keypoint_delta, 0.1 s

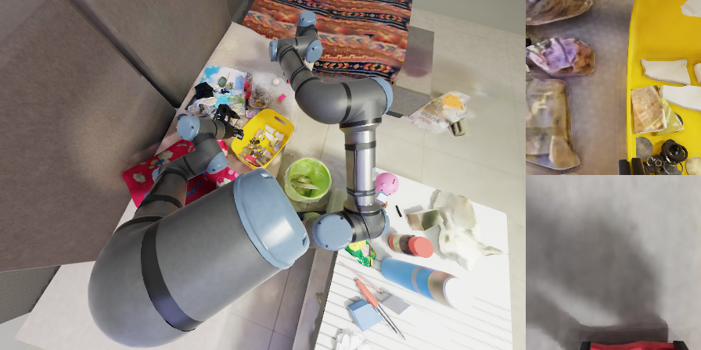R 199 769 828, 0 100 0, 96 0 -29, 51. L -89 684 422, 43 78 45, 81 -11 -58, 4. Camera 785, 3 96 28, 100 -3 0

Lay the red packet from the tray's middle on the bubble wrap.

R500502500488500504512500497 L500500500496501503503500497
